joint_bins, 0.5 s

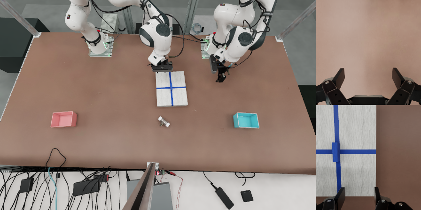R joints 81 27 -26 -96 13 120 48, 344 45 201, 0 0 -100, 6 -100 1, 51. L joints -16 -21 3 -160 1 139 73, 358 442 170, 0 0 -100, -100 -5 0, 88. Camera 872 33 1034, -31 -1 -95, -2 100 0

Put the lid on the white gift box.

128 128 128 128 128 128 128 144 128 128 128 128 128 128 128 255
